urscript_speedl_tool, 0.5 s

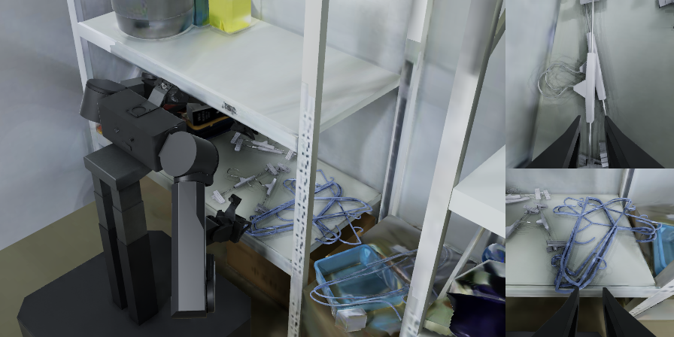R -22 1298 1485, 64 41 65, 72 0 -70, 23. L 5 1341 2053, 49 87 9, -48 35 -81, 24. Camera 1410, 0 59 81, 100 0 0

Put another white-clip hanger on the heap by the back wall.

speedl(in_tool([0.000, 0.000, 0.000, 0.00, 0.00, 0.00]), a=5) # right
rq_move(194) # right
speedl(in_tool([0.002, 0.001, 0.000, 0.00, 0.00, 0.00]), a=5) # left
rq_move(194) # left
